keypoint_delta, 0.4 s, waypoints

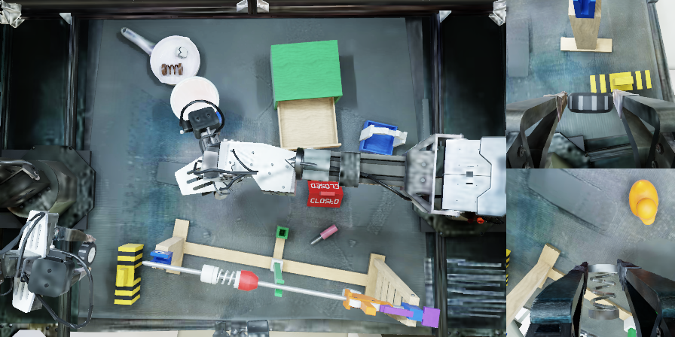R -93 728 26, -23 97 -8, 91 24 34, 26. L -315 649 -110, 48 87 -9, -15 -2 -99, 45. Camera 846, -2 100 7, 100 2 0

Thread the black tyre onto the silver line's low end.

R441467462450444441386448431 L460508500506501544494499456
